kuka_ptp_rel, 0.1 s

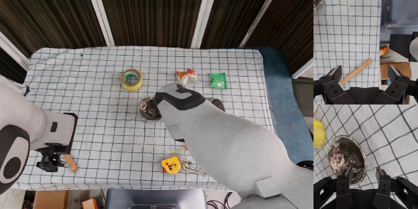R joints 21 21 0 -131 82 161 -70, 532 -45 69, 26 44 -86, -44 -73 -52, 45. L joints 0 -40 1 -153 0 112 44, 325 251 305, -2 -1 -100, -100 -2 2, 85. Camera 222 -25 866, 41 3 -91, 5 -100 -1

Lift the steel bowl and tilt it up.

R: PTP_REL {A1 -0.02, A2 0.70, A3 0.19, A4 0.53, A5 0.57, A6 0.16, A7 -0.49}
